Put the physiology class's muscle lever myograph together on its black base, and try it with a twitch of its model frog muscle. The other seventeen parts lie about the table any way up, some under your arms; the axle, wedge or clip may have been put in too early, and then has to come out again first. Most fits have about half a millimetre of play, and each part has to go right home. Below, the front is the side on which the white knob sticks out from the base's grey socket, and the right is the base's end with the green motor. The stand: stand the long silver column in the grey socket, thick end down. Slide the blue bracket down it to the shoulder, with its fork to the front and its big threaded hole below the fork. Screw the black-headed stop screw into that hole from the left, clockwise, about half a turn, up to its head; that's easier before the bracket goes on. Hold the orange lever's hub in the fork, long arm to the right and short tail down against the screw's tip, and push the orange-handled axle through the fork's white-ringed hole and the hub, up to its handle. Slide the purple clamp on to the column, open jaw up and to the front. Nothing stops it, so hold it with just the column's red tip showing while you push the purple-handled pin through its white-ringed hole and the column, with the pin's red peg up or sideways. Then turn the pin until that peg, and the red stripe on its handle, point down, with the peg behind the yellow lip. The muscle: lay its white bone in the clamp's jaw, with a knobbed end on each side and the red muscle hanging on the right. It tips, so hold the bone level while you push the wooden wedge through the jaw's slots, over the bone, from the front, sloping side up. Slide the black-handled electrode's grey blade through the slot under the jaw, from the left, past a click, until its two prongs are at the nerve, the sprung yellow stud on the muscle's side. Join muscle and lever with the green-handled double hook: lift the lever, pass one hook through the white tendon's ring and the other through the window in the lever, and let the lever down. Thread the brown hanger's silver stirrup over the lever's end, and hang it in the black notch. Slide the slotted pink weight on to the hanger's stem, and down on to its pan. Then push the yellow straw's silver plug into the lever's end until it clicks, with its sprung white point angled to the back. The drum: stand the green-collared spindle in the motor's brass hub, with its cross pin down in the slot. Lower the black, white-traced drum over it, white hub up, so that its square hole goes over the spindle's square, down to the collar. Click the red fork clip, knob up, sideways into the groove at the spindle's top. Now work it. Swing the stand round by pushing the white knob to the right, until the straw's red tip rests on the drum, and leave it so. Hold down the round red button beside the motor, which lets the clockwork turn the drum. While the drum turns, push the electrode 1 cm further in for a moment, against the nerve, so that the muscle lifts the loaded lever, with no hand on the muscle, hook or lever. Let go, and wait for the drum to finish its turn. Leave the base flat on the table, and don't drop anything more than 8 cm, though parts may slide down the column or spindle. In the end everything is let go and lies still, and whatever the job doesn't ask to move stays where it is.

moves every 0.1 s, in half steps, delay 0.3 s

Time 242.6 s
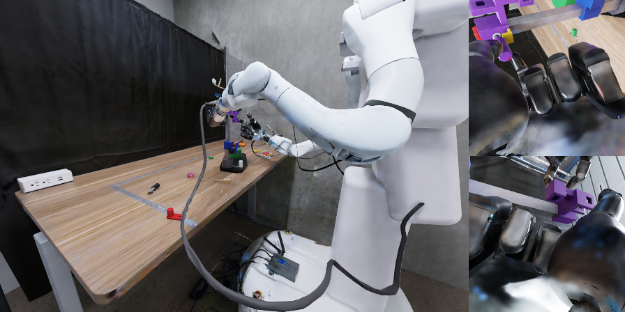C515 R505508461449450430583491445081e641521476 L486499446532506594429568520012e563513332

L503500505e495494491
L504500507e492494491
L500500500
L500500500500500500491
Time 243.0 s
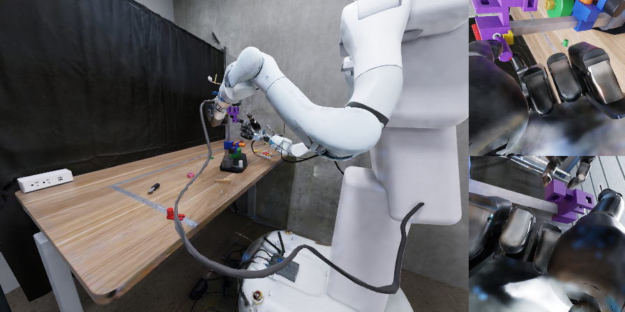C515 R505508461449450430583491445081e641521476 L486499446533507594435574517012e557513336

hold
hold
hold
hold
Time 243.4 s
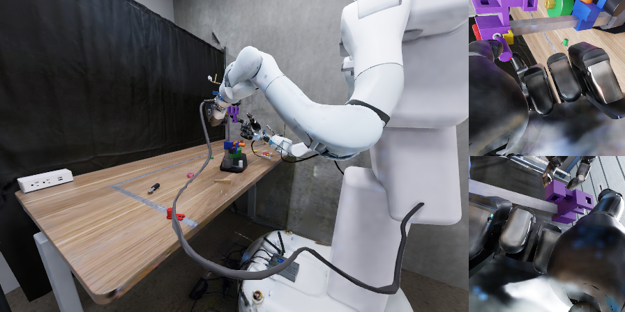C515 R505508461449450430583491445081e641521476 L485499446532507594435574517012e555512335

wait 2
L501500502493500485491
L502500503487500471491
L499498503487500466491
L496500498485502463491e393406443
L496500493481502457491e393400454
